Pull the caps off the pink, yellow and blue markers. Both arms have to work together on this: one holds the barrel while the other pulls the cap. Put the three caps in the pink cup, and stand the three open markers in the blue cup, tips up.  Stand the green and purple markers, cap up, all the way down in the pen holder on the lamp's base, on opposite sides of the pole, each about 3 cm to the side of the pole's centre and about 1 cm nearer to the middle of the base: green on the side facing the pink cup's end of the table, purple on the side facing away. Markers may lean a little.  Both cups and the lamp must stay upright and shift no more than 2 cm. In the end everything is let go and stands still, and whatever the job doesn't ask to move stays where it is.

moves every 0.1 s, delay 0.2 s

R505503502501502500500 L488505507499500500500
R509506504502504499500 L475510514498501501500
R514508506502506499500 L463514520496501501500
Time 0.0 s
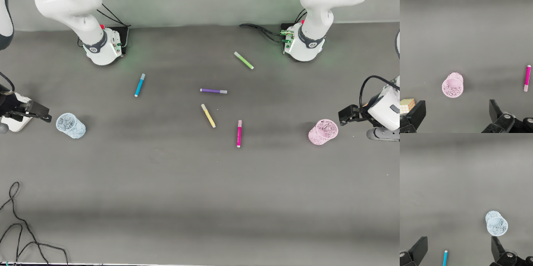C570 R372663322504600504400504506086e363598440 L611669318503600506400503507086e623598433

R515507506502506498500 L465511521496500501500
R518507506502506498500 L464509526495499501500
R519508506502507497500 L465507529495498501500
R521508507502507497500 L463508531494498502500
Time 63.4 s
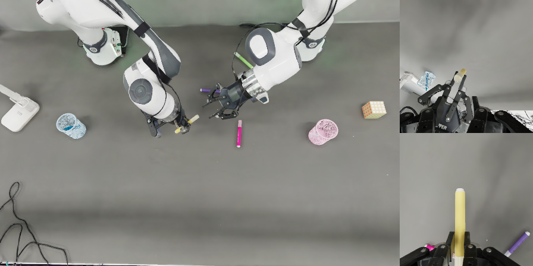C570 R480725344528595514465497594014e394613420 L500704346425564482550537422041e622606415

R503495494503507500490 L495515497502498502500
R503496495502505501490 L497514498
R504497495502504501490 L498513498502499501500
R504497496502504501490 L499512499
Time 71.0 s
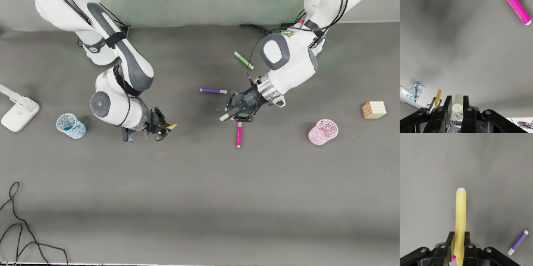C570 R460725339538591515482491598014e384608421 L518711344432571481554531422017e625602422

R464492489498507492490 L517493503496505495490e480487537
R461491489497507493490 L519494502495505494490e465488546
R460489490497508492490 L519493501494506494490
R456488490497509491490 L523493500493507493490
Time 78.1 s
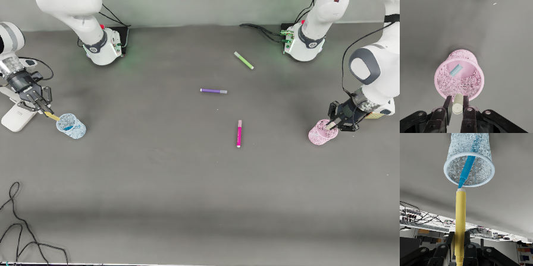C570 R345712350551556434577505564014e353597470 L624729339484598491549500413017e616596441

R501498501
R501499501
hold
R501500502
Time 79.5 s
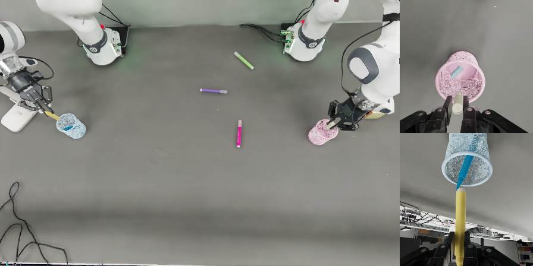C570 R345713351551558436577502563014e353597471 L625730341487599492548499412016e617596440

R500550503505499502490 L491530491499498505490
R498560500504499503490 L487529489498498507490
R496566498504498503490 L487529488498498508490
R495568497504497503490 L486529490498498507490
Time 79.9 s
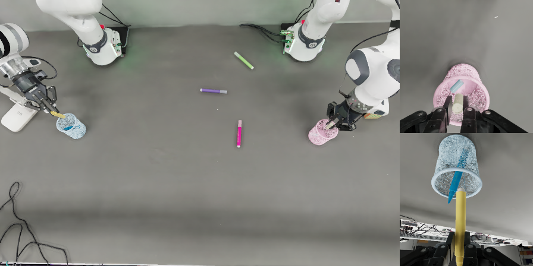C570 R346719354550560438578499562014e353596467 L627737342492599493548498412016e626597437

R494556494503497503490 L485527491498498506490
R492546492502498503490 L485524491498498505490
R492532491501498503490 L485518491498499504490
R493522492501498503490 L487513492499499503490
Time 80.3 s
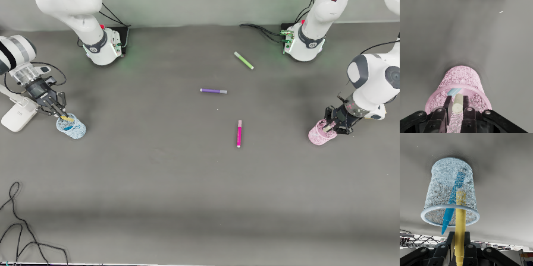C570 R347734355550561439578497562014e352597452 L628744342488599493548500412016e639599432

R494514492500498503514 L488508491499499503514
R495510493499498502512 L489505491498498502507
R496509494499499502512 L490503490498498502507
R496510495 L490503490498498503500
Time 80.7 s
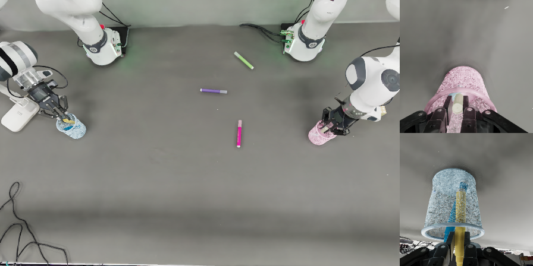C570 R346738355550563440578497563018e352598444 L627747342487599494548501412020e642601429

R497510497 L490504490498498503500
R498510498 L491504491499499503500
R499507498 L492503493
R499504499 L494502495
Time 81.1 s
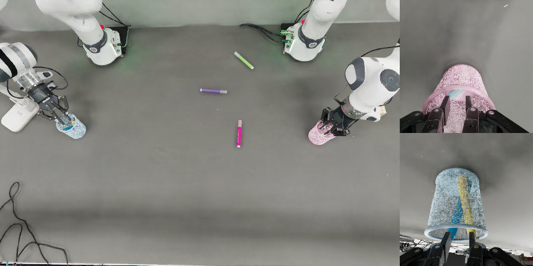C570 R346739354550562440578499563027e352598442 L626747341487599492549499413023e643601429

L498501497
R500497500
R501496501 L503499501
R501496501 L503498502
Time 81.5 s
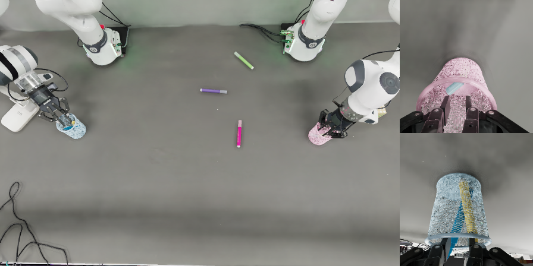C570 R345742353550564441577499564027e353599439 L623748339484598492549501413023e646603427

R501496501 L503498502
R501496501 L503498502
R496473508 L503485502
R490450514500499500500 L503472502
R495439510503493503500 L501461503
R503434503504488505500 L502455506500501497500
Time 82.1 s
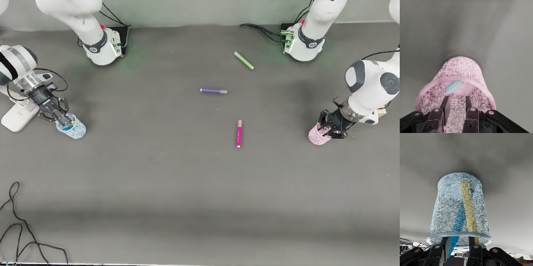C570 R344741353550564442577499564027e352598441 L623747339483598492550501413023e645602428

R514444494505483507506 L497457510501502497500
R520460488507481509506 L491462513501503496500
R521474482509479511509 L484472514501503495500
R522483478511477512500 L477476511500503496500
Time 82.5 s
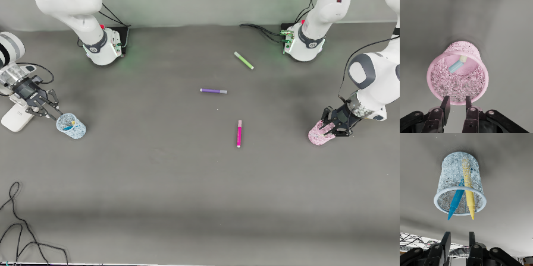C570 R345723353555567451567500575030e352596458 L619735337477597490551503414023e634598435

R521487476512476512506 L468481507499502499500e442501523
R519489474513476513500 L463484505499502503500
R510497479511484510500 L474489503499502503500
R508499480511486510500 L475492503499502505500
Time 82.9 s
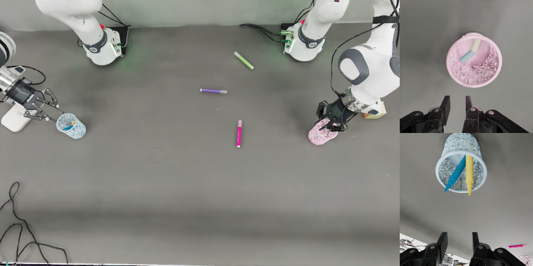C570 R354714348558576471544500590039e353596458 L610729340479597491550503413023e613597441

R506501483511486510500 L476493503499501505500
R506500484511486509500 L475492503499501506500
R504500486509491508500 L480493503499502504500
R503501486508492507506 L482493503499502504505
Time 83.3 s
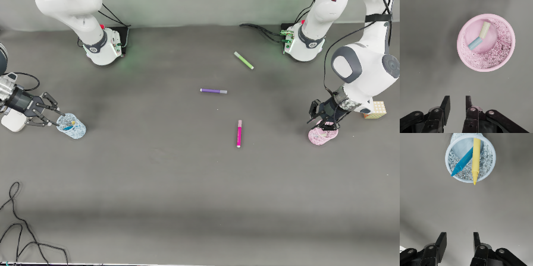C570 R358711343556581484531497595039e355596452 L604728341476597491550504413023e610597443

R501502489507493507506 L484493502499502503505
R501501491507493507506 L485493502499502503505
R500501491507494507500 L485493502499502503500
R501501491507495507500 L486493502499502503500
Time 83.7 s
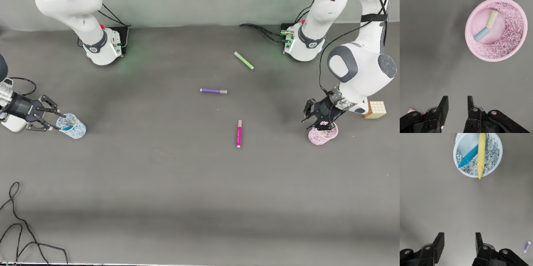C570 R360710340554584492522495597045e356597447 L599728341473596491549506413028e610597444

R501501491507495507500 L486493503499501503500
R500502491506495507500 L486493502498501503500
R499503492506496506500 L488493502498501503500
R497504494505498506500 L492494502498502502500
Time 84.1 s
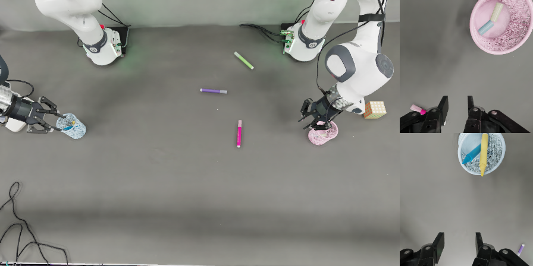C570 R362708338552585498516493599045e357597444 L596727341471595491549507413029e610597444

R496505496505499505500 L496494502
R495506497505500505500 L498494502
R495505498505500505500 L498495502
R495505498505500505500 L498495502
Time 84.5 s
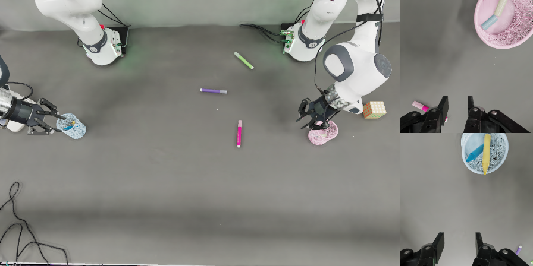C570 R363707337551586500513492599045e357598442 L594727341470595491549507413029e609597445

R495505498504501505500 L499495502
R497505497503501503500 L500497502
R498504498502501502500 L501498502
R497503499
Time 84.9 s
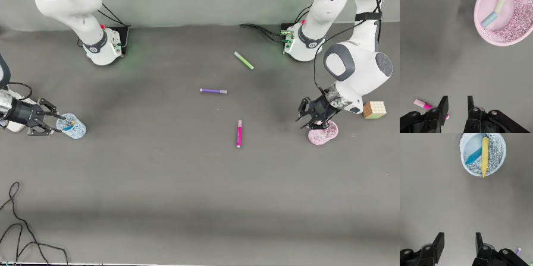C570 R362708337549587502513490599045e357598441 L593726341468594490548507412029e608597446

R497501500 L501502502
R498499500 L501503502
R499498501 L501503502
R500498501 L500503501
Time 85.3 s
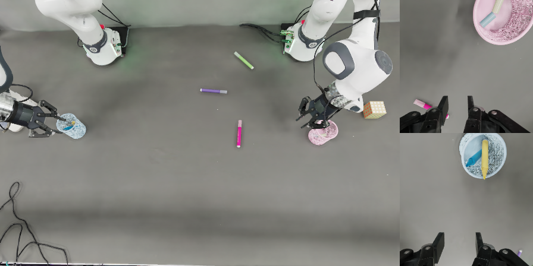C570 R362709336547588503514489598045e358598439 L593725341469595489547506412029e605597447

R500498502 L500502500
R501498502
R501498502 L499501499
R501498501 L499501499
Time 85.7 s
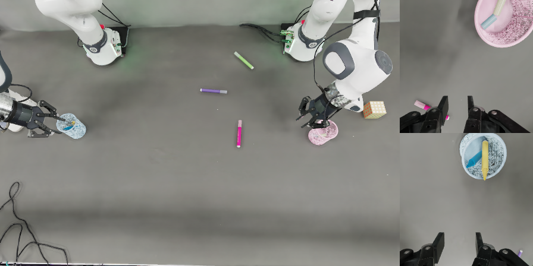C570 R361709336548588503514489598045e358598439 L594725342469595490548506412029e605597447

R501498501 L499501499
R501498501 L499501499
R501498501 L499501498
R501498501 L499501498
R501499501 L499501498
L499501498
L499501498
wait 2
R503502499500498501500e501501497
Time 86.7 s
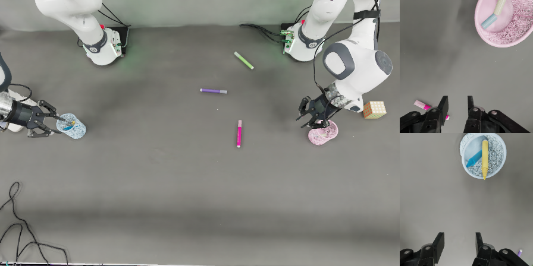C570 R361709336548588503514489598045e358598440 L593726342469594490548506412029e606597447

R511506490500494505500e506503488
R524513477500487511500e513508474
R541521460500480518500e525514457
R563531441498473525500e540523439
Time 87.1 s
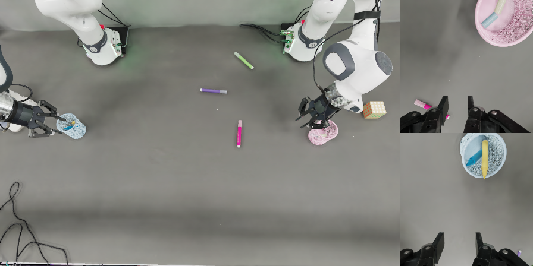C570 R363709336546589504511489599045e359598439 L593726342468594490548507412029e607597446

R588542426496467530500e557534426
R570539438496475524500e549531437
R589544435493472525500e563541437
R610547437489466527500e577551444
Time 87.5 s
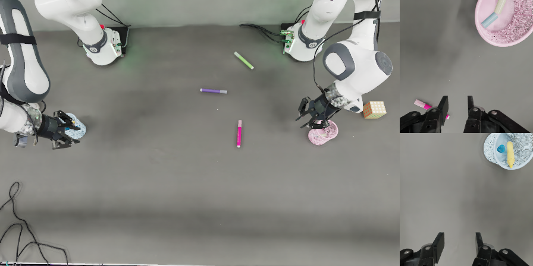C570 R381713325524596511486492599045e367602430 L593726342468594490548507412029e607597446

R586535450491474521500e562542459
R623539456487468523500e578553466
R654544468482462523500e590564478
R621535475484470518500e571553485
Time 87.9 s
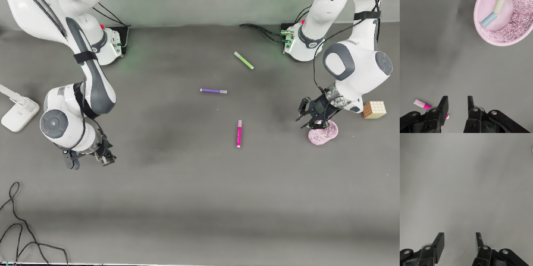C570 R411723312499600506458494590045e384612417 L593726342468594490548506412029e607597446

R653543493481466517500e582564497
R602533494486477512500e558550498
R630537510483470512500e566561508
R655542533480464511500e571571521
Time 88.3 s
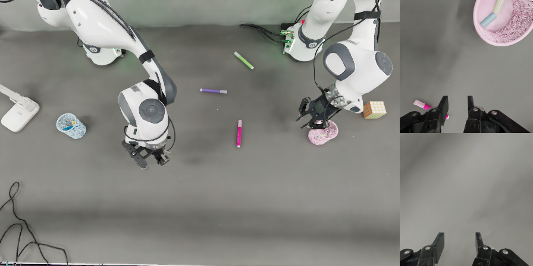C570 R453732310482598487431496572045e405625415 L593726342469594490547506412029e607597446

R626535528483471508500e557559518
R640542552482469507500e559567529
R591532532487479505500e540552520
R599532544485476504500e539556525
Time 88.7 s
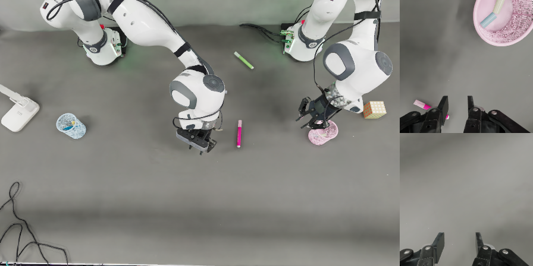C570 R492740321481592467412498547045e422638420 L593726342469594490547506412029e607597446

R599532554485475503500e535557529
R597532560485475502500e532555531
R577529554488480501500e526548527
R548523531492488500500e517536516
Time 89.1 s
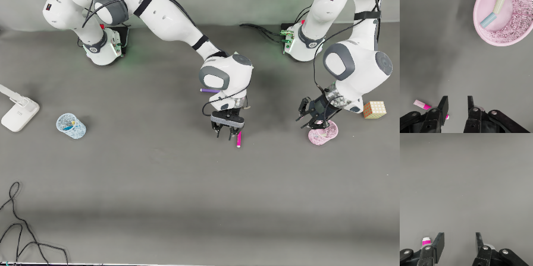C570 R521747337487587452403499524045e432649428 L593726342469594490547506412029e607597446

R524515508495494500500
R510508491496497500500
R505505487496498500500
R505507491497498500500
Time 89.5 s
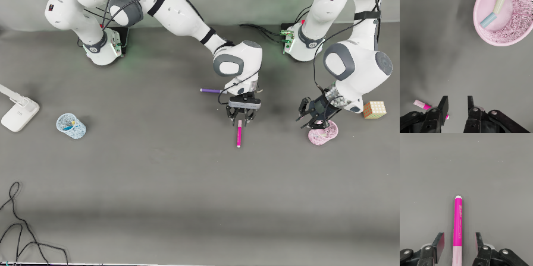C570 R535752350493584446401500513045e437657434 L593726342469594490547506412029e607597446

R506509496497497501500
R507510499498497501500
R506508500498497501500
R504504500
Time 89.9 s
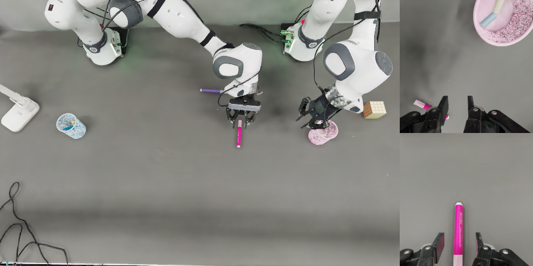C570 R535752347493583445401500513045e437658433 L593726342469594490547506412029e607597446

R502500500
R500497501
R499496501
R498497501
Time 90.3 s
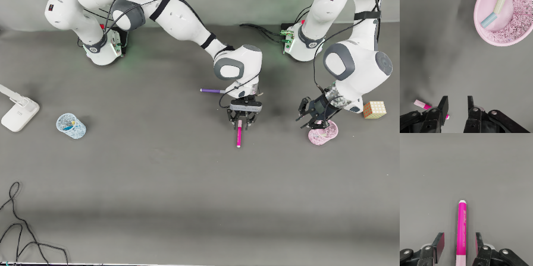C570 R537754347494582443401500511045e438661433 L593726342468594490547506412029e607597446

R497498501
R497499501
R497499501
R497499502
R497499502
R497499502
R497500502
R496500502
R496501502
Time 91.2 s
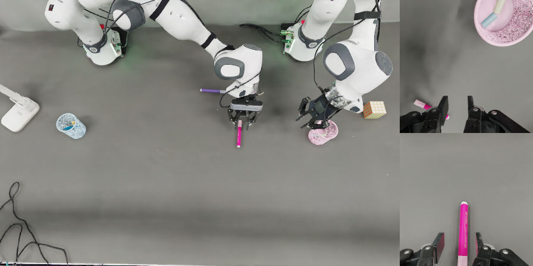C570 R537753347494581442400500510045e438661434 L593726342469594490548507412029e607597446

R497501502
R498501502
R500501502
R501501502
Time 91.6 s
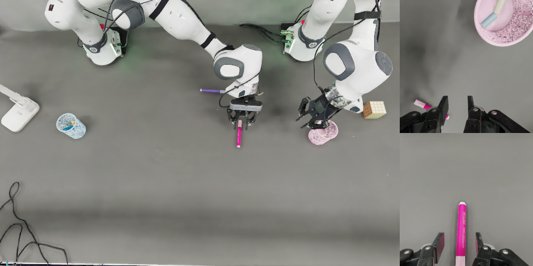C570 R536753347494582443401500510045e438661434 L593726342469594490548507412029e607597446

R501501502
R501501502
hold
hold
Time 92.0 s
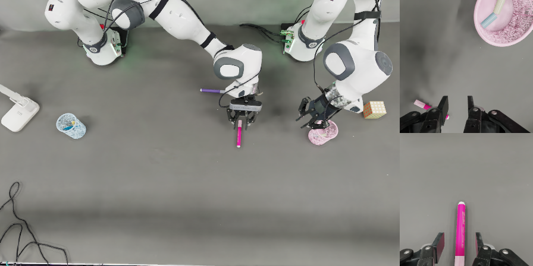C570 R536753347494582443401499510045e438660434 L593726342469594490548506412029e607597446

hold
R501507500
R501512499
R501516499
R502518498500501499500
R503519497
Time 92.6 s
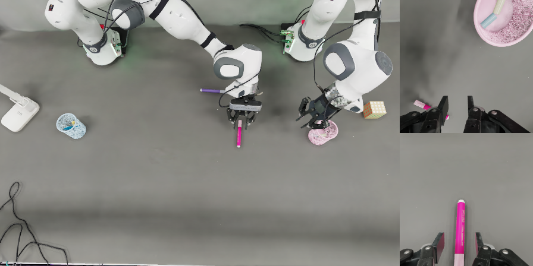C570 R536754348493582443401499510045e438660434 L593726342469594490548506412029e606597446

R505517496
R506516496
R508515495499501497500
R509515495499501497500
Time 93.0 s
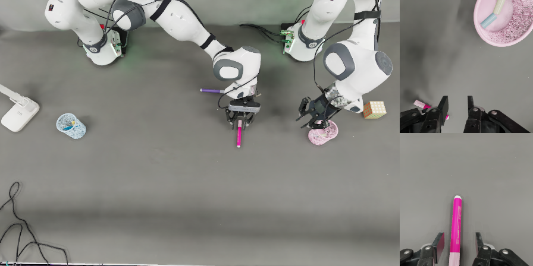C570 R535758348492582444401497510045e438662434 L593726342469594490548506412029e606597446

R510514495499501496500
R510511494499501496500
R511509494499501496500
R511507494499502496500
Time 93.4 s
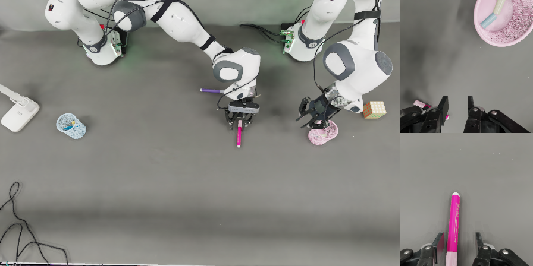C570 R534760348491582444401496510045e439663434 L593726342469594490548506412029e606597446

R511506494499502496500
R510506493499502496500
R509505493498501497500
R508502494498501497500
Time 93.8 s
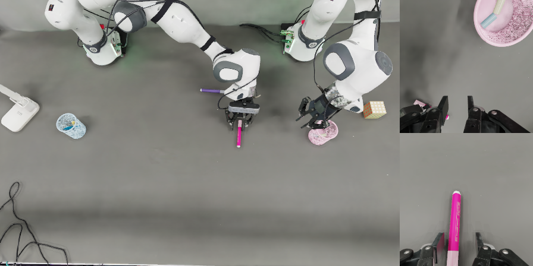C570 R535761348492583444401497510045e439664433 L593726342469594490548506412029e606597446

R508497496
R506496498
R503496500
R501496500
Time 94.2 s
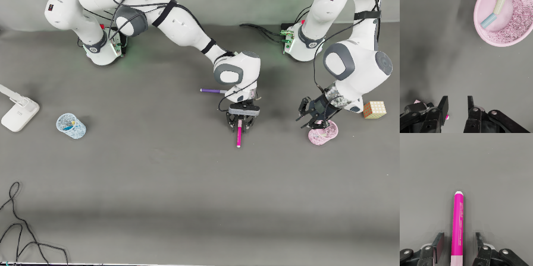C570 R536763347493582443401499512045e439668432 L593726342469594490548506412029e606597446

R500496500
R500496500
R500497500
R499497500
R499497500
R499498500
R499498501
R499498502
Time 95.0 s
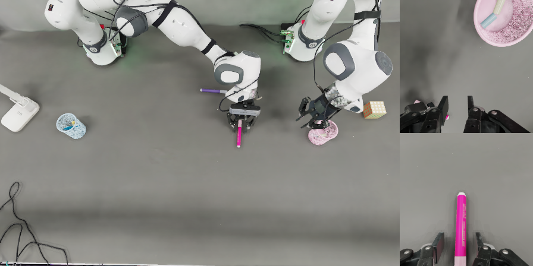C570 R537763347494582443401500512045e439668432 L593726342469594490548506412029e606597446

R499498502
R499498502
R498499501
R498500501
R497500501
R497500501
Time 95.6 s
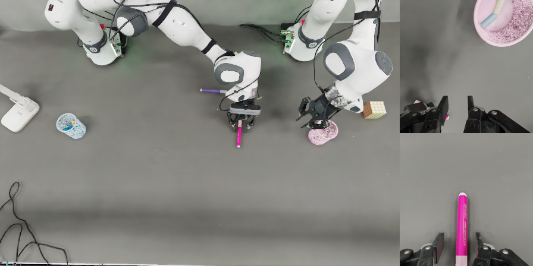C570 R537762347494582443401501511045e439668433 L593726342469594490548506412029e606597446

R497500501501500501460 L485497502500500503500
R498500501501500501460 L470494503500500505500
R499500501501500500460 L456491503499500507500
R499500501500500500471 L449489502498500508500
R497486501501501500485 L452489501498500508500
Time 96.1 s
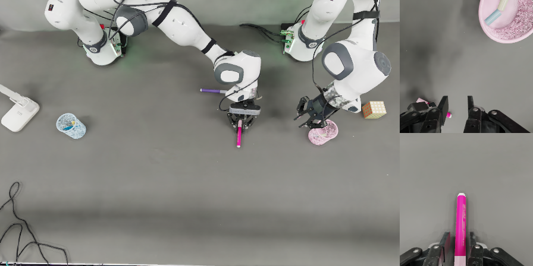C570 R537762347494582443401500512022e439667433 L590725343467594491547508412029e606597447

R496471500502502499486 L458489501498499507500
R494459500502504499486 L464490500498499507500
R484459500506510497490 L461489500498499508506
R474465501510515495490 L457488500498499508506
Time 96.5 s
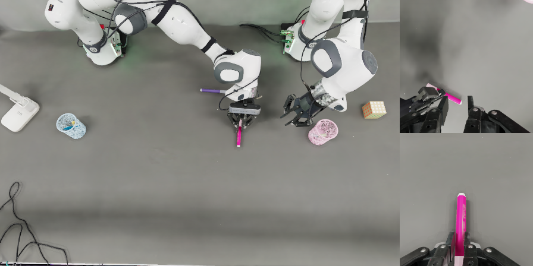C570 R536758346494582443401501512015e438664433 L576723344460591491546511412029e605597448

R467474502512519493490 L452488500498500509507
R463479500513521492490 L449488500498500509500e507499498
R462483501514522491490 L448488500498499510500
R463483502515522491490 L447488499498498511500
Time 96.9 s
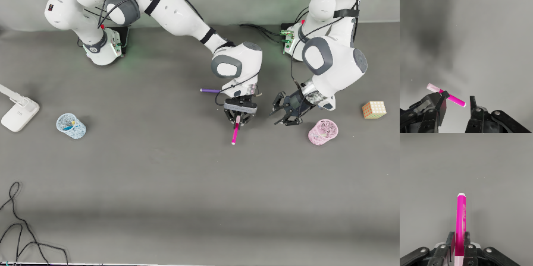C570 R530747346490586450404504527015e436653433 L564721345454588490544513411035e604597450

R465483504515522491490 L447489498498498511500
R466482504514522491490 L446489498499498512500
R467482505514522491490 L446489497499499513500
R467483505514523491490 L445488497499499514500
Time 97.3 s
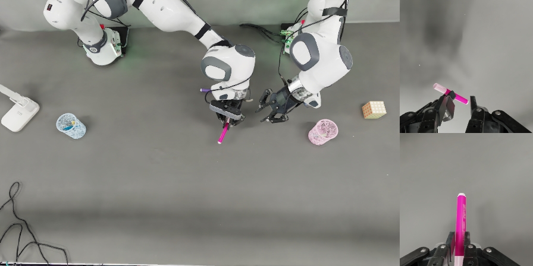C570 R519742344488592463413507548015e430643430 L550718347449585489543514411036e604597450

R467484505514522491490 L445488497500499515505
R467485504513522490490 L444488497500498515505
R468486503513522490490 L443487498501498516506
R468487503513522490490 L443488499501499515500e545511440
